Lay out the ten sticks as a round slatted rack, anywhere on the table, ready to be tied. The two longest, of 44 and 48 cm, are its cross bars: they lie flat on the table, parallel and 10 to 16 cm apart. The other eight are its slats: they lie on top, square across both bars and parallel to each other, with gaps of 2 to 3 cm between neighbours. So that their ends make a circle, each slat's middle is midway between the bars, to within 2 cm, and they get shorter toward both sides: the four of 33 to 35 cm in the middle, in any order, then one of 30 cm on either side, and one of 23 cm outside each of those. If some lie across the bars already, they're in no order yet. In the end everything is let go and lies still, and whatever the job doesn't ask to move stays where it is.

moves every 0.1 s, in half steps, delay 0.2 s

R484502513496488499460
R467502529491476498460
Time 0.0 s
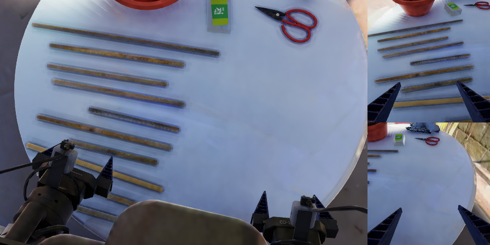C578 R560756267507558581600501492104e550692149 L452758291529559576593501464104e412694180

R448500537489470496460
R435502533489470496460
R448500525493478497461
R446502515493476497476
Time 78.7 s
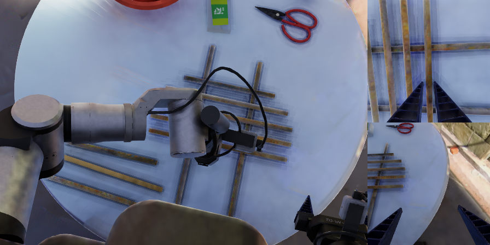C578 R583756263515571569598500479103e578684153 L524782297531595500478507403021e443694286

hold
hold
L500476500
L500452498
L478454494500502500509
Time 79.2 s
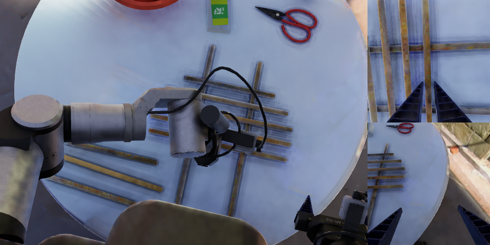C578 R583756263515571569598500479103e578684153 L524782297531595500478507403021e442694286

L453472489500504500509
L436486486500504500505
L433490483
L436492484498502500500
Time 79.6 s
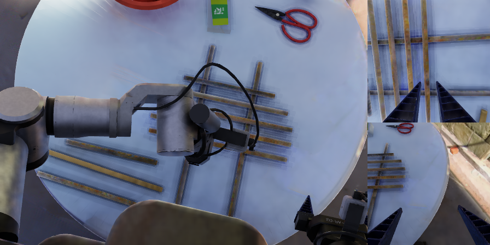C578 R583756263515571569598500479103e578684153 L517775296531595500477507403029e435690289

L435494482
L433496483498504500500e433498483
L434498485e437498480
L434498485
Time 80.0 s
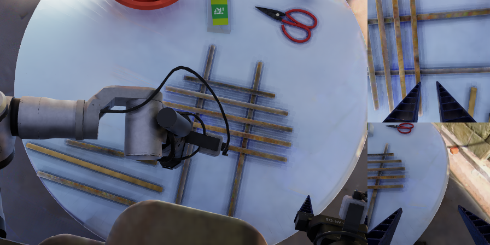C578 R583756263515571569598500479103e578684153 L503773294531595499475507403030e422688288

L432498485498504500500
L436500484
L436502484
L431504483498504500500
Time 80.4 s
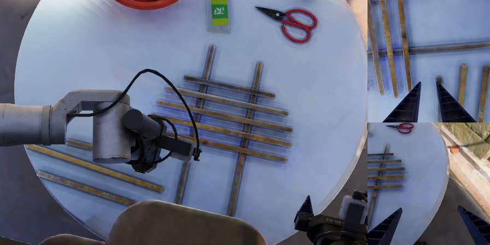C578 R583756263515571569598500479103e578684153 L489773291530595498473506404030e409686284

L434504485
L434506485
L431508481498502502500
L431508481
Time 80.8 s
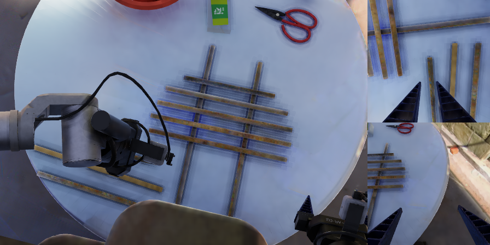C578 R583756263515571569598500479103e578684153 L476773290530595497472506404030e398681279

L437510482498504500500e458482466
L442512483e465484468
L451510488
L461508489
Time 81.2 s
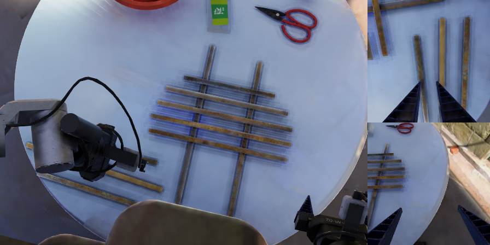C578 R583756263515571569598500479103e578684153 L462775287529596496470505405030e389676273

L473508489
L480508492496502501500
L480508494
L479508496
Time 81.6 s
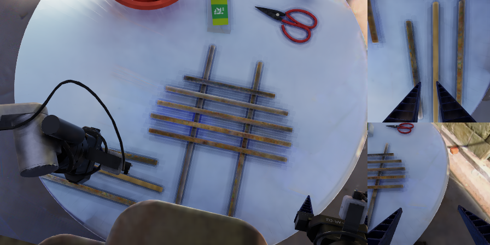C578 R583756263515571569598500479103e578684153 L455776286530595495469505405030e385672270

L484508493
L486508493
L487506495
L487506495
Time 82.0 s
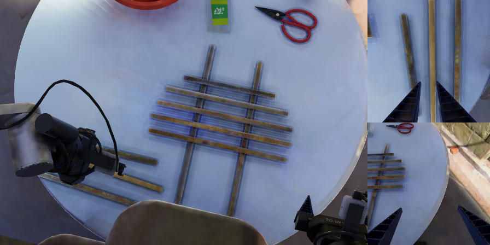C578 R583756263515571569598500479103e578684153 L452778285529595495469504405030e384671269

L487506495
L489506494498502502500
L493504495
L497502496
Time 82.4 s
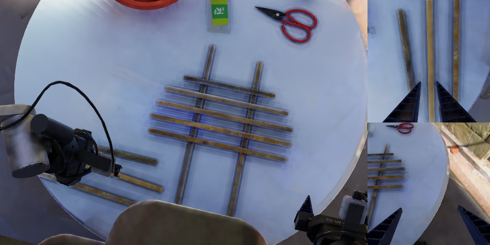C578 R583756263515571569598500479103e578684153 L450778285529595495468504405030e383671268

hold
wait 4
L500518500
L500536500
L500536498
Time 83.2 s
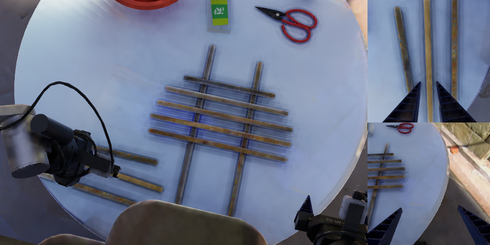C578 R583756263515571569598500479103e578684153 L450779284528596494468504405030e383671268

L498526500
L500514500502500500492
L500508500502500500492
L502502498500500498474
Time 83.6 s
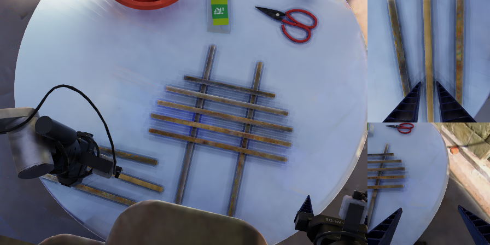C578 R583756263515571569598500479103e578684153 L450785285528596494468504405028e385675268

L502500500500500498478
L498500498500498500489
L498502498500498500490
L500500500500500500490
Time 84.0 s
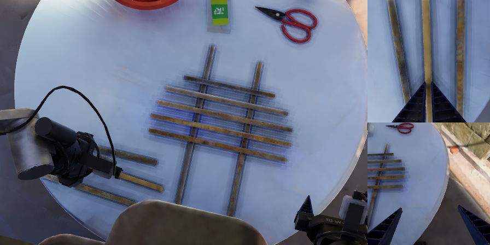C578 R583756263515571569598500479103e578684153 L450786285529596495468504405011e385675268

L500462500
L500424500
L505444505
L507482503
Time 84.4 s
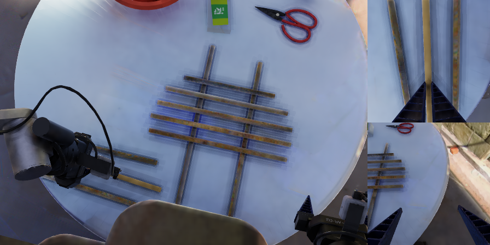C578 R583756263515571569598500479103e578684153 L449781284528596494469503405011e384673268

hold
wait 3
L531490502
L560482502498498500490
L552484504
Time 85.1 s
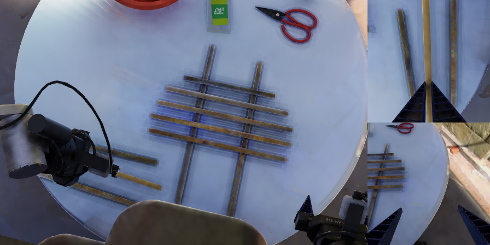C578 R583756263515571569598500479103e578684153 L450776284528596494469504405011e383670268

L548490507
L560492506500498500490
L577490507
L544494507502498500490
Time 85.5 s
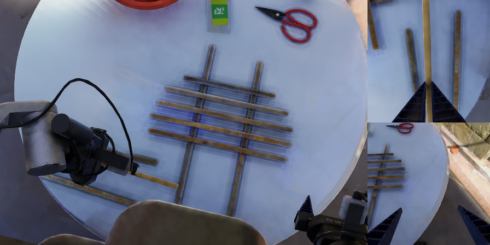C578 R583756263515571569598500479103e578684153 L461774284528596493470502405011e388674272

L546496507
L560498506500498502490
L575496505500498500490
L544498507
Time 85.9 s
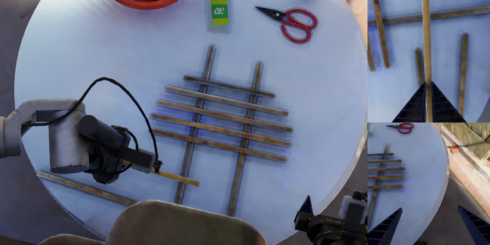C578 R583756263515571569598500479103e578684153 L473773285528596494471502404011e395680277

L544500505500498500490e536528507
L558502507e551536510
L575500505500496498490
L544500507
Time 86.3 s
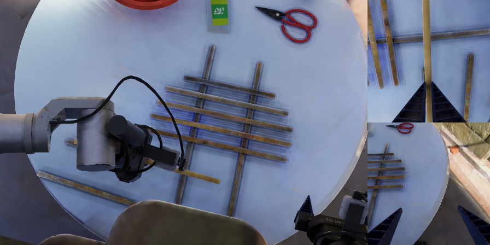C578 R583756263515571569598500479103e578684153 L485772286528596494472502404011e405687281

L544502507
L559506509500498502490
L575506505498498500490
L544506505
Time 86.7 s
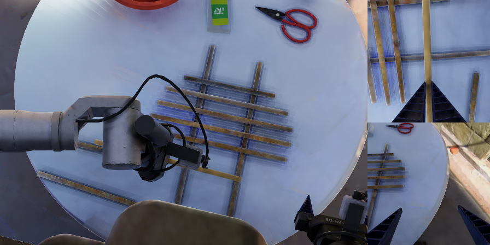C578 R583756263515571569598500479103e578684153 L496773286529596494474502403011e415691283

L542508504
L556512505500496502490
L568510505
L542510506
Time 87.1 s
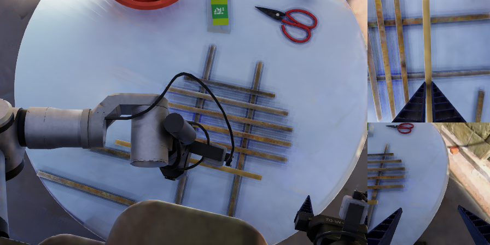C578 R583756263515571569598500479103e578684153 L508774287529596493475501403011e426694285

L532512506500498500490
L532516506
L533514503500498500490
L523512503e529512490
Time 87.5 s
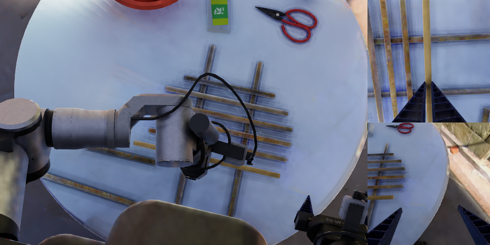C578 R583756263515571569598500479103e578684153 L518776287529596494477501403011e436696285

L511516504e516514489
L502518502
L498516500
L500514500
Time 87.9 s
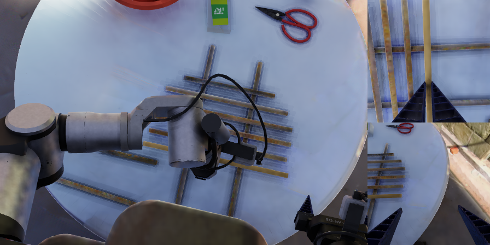C578 R583756263515571569598500479103e578684153 L522778288529596494477501403011e441698283

L500514500
L500514500
L498514500
L498510498
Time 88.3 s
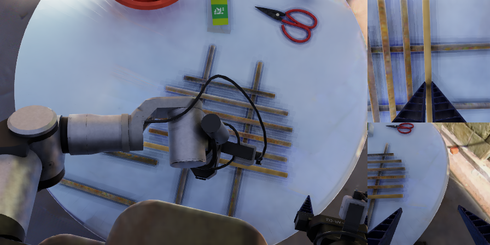C578 R583756263515571569598500479103e578684153 L522781288529596494478501403011e441699282

L498506500500500500514
L500506500500500500511
L500504500500500500508
L500504498
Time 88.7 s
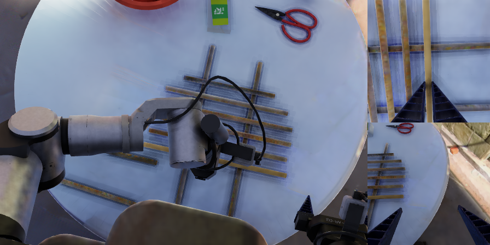C578 R583756263515571569598500479103e578684153 L522782288529596494478501403017e441699282

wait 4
L500476500
L500450500
L480450504500500500509
L458468506500500498509
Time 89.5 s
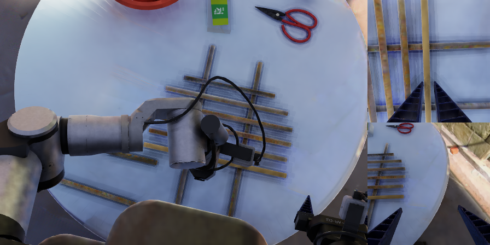C578 R583756263515571569598500479103e578684153 L521780288528596494478500403021e440699282

L438482506500500498505
L433486503
L439490502
L440492504
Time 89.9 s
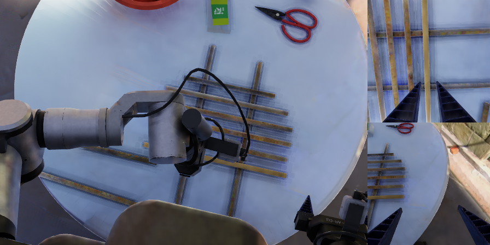C578 R583756263515571569598500479103e578684153 L512774289529596494478501403030e431696284

L436494505
L438496504e439494482
L440498504500500498500e438494478
L434500505
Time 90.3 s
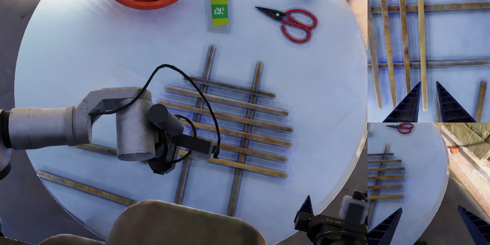C578 R583756263515571569598500479103e578684153 L498773290529596494477501403030e417693283

L436500505
L438502504500500498500
L436504505
L438504504
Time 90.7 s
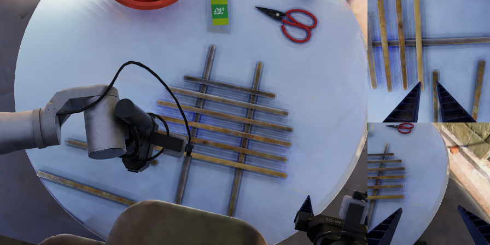C578 R583756263515571569598500479103e578684153 L485773291530595494477501403030e405690279

L442506504498500498500
L448508504
L453510508
L462508506
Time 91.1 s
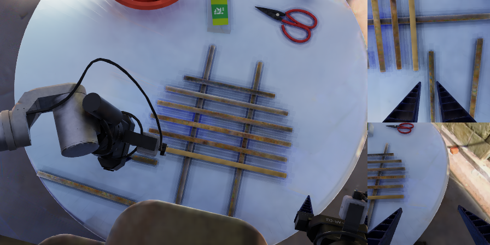C578 R583756263515571569598500479103e578684153 L472775292531595493476500403030e396686274

L474504503
L480506502
L484506503
L482506504500500498500
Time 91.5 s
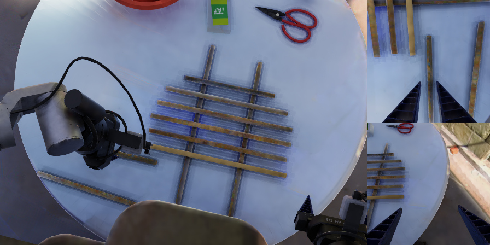C578 R583756263515571569598500479103e578684153 L465777293531595493476500403030e392683272

L486506503e491502487
L486506503e494504489
L490504502
L491502504
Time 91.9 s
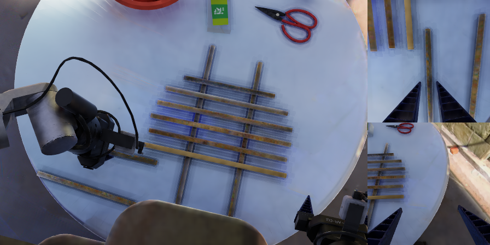C578 R583756263515571569598500479103e578684153 L462778293532595492476500403030e390683270

L491504504
L492502502
L496500501
hold
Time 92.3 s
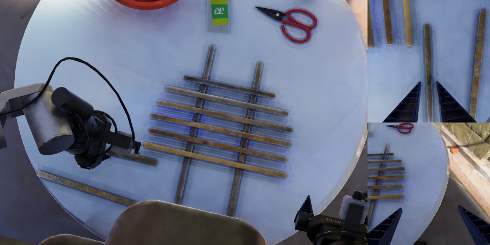C578 R583756263515571569598500479103e578684153 L460779293531595492476500403030e389683269

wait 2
L500516502
L500534502
L498536498
L498528498
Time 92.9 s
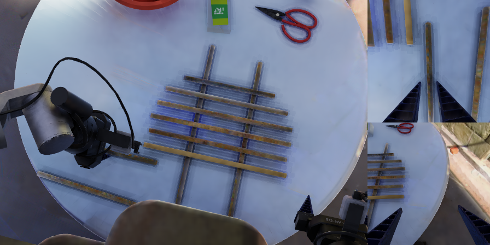C578 R583756263515571569598500479103e578684153 L460781294532594493476501403030e390684269

L498516498500500500492
L498508498500500500492
L498504498500500500474
L500502498500500500478
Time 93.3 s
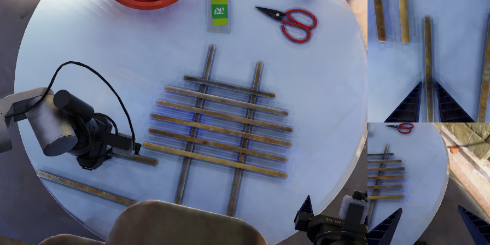C578 R583756263515571569598500479103e578684153 L460786294532594493476500403025e391686268

L500502498500500502490
L500502500500500502490
L500502498500500500490
L498464498
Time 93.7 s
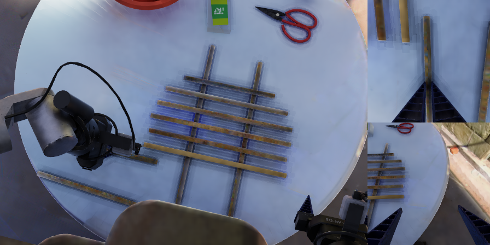C578 R583756263515571569598500479103e578684153 L460786294532595493477501403011e391686268

L498424498
L505442505
L507480503
L500498500
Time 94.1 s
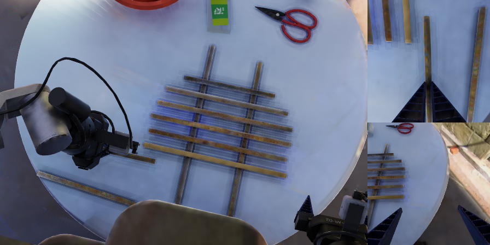C578 R583756263515571569598500479103e578684153 L460778293532595493477500403011e389682269

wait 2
L527490491
L553480479
L551482480
L547490480
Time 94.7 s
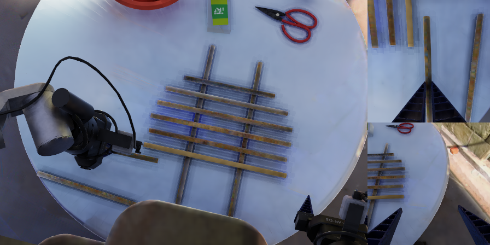C578 R583756263515571569598500479103e578684153 L463775292531595493478500403011e389682270

L556492476
L572490471
L547494482
L547496480
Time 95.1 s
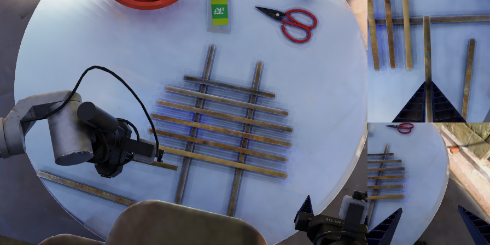C578 R583756263515571569598500479103e578684153 L474773287532595493477500403011e395687272

L558498476
L571496469
L547498482
L545500483
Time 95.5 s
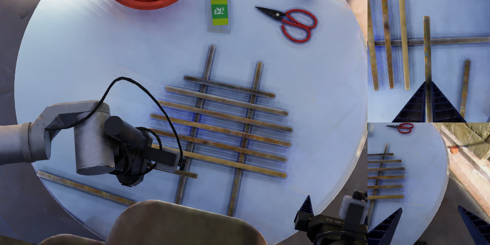C578 R583756263515571569598500479103e578684153 L486773283532595493477500403011e403693275

L555504479
L570502472
L545502483
L544506483500498500490e544526493
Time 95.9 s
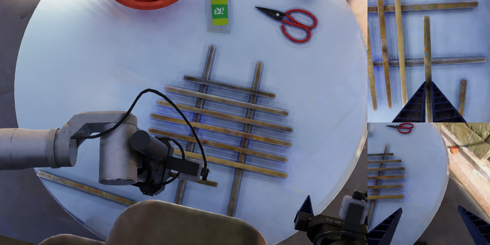C578 R583756263515571569598500479103e578684153 L497773278532594493477500403011e412698276

L555512479e557530490
L566510472
L544508485
L534512489
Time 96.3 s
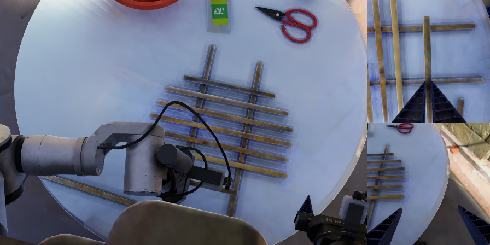C578 R583756263515571569598500479103e578684153 L508774273532594493478500403011e423704276

L531516490
L530514486
L525510491
L513514495
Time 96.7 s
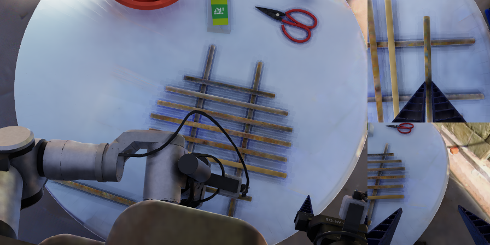C578 R583756263515571569598500479103e578684153 L516777270532594493478500403011e431706275

L504516501
L500516502
L502512500
L500512500
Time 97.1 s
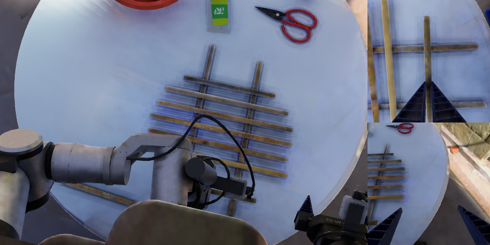C578 R583756263515571569598500479103e578684153 L518779270532594493478500403011e433707274

L500512500
L500512500
L502508498
L502504498500500500514
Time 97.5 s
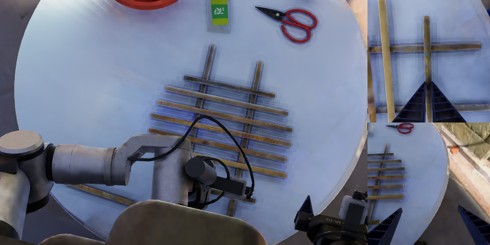C578 R583756263515571569598500479103e578684153 L518782270532594493478500403011e433708273

L502504500500500500511
L500502500500500500508
hold
hold
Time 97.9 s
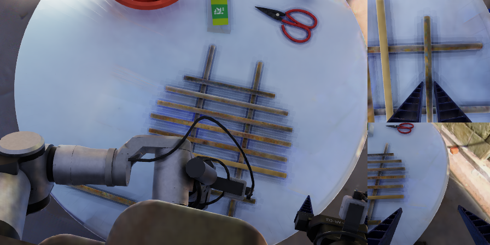C578 R583756263515571569598500479103e578684153 L518783270532595493478500402021e434708273

hold
L500476500
L500450500
L480452504502500500509
L454470503502502502509
L435484501501502504505
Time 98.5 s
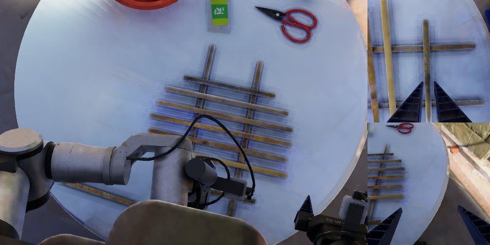C578 R583756263515571569598500479103e578684153 L517777269531595493478500403023e432707274

L434486499500502502500
L434490499500504502500
L433492499
L431494500500502502500
